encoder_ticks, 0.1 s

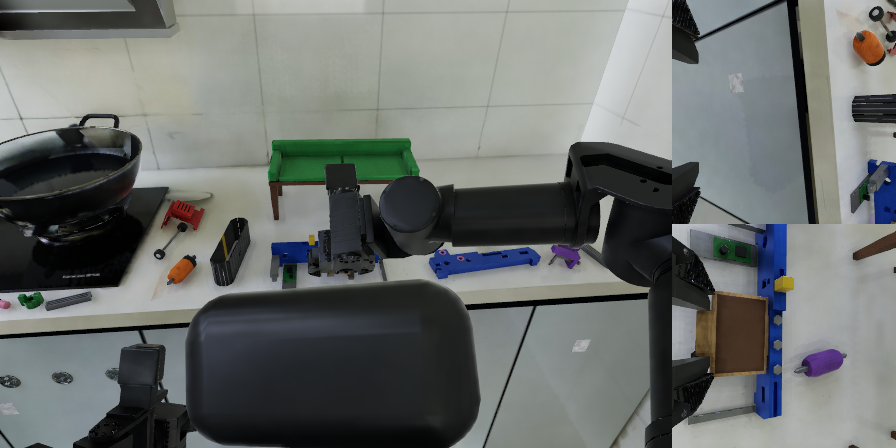R joints -110 -31 105 -106 -151 6 -71, 551 -37 45, 60 -1 -80, -2 -100 0, 43. L joints 20 16 18 -161 46 79 18, 378 221 -58, 81 -13 -57, -16 -99 -1, 82. Camera -67 20 562, 83 -7 -55, -8 -100 0
799,1695,3245,844,333,2118,1238,43,2276,2235,2249,217,2574,2951,2252,82

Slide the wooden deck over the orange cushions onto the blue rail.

799,1695,3246,845,333,2118,1239,56,2184,2210,2332,212,2812,3065,2406,82
